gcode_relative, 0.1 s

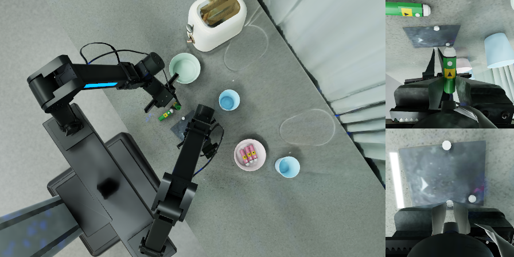R 341 -24 27, -1 0 -100, 100 0 -1, 10. L 340 97 125, 25 -79 -56, 97 21 14, 17. Camera 304 -56 1131, 4 5 -100, 82 -58 0

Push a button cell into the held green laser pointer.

T1 G91 G1 X0.6 Y5.9 Z19.8 A4.5 B-0.1 C0.0 S0.0
T2 G91 G1 X0.0 Y0.0 Z0.0 A0.0 B0.0 C0.0 S0.0
